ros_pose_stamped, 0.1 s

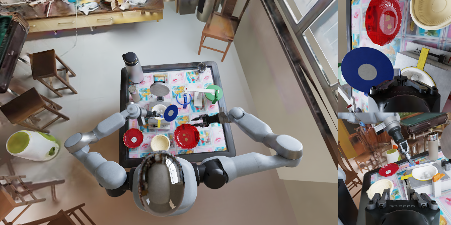R 332 -210 253, 5 88 -47, 94 -20 -27, 39. L 430 12 163, 13 -58 -80, -9 80 -59, 3. Camera 19 -27 1361, 34 -2 -94, -8 -100 0
right_pose: {position: {x: 0.3317, y: -0.2101, z: 0.2533}, orientation: {x: -0.706, y: -0.484, z: -0.315, w: 0.410}}
right_gripper: {position: 0.0387}
left_pose: {position: {x: 0.4305, y: 0.0125, z: 0.1635}, orientation: {x: -0.061, y: 0.948, z: -0.310, w: 0.048}}
left_gripper: {position: 0.0027}

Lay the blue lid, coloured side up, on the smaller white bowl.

right_pose: {position: {x: 0.3317, y: -0.2101, z: 0.2534}, orientation: {x: -0.706, y: -0.484, z: -0.315, w: 0.409}}
right_gripper: {position: 0.0401}
left_pose: {position: {x: 0.4613, y: 0.0537, z: 0.1519}, orientation: {x: -0.034, y: 0.981, z: -0.171, w: 0.089}}
left_gripper: {position: 0.0000}
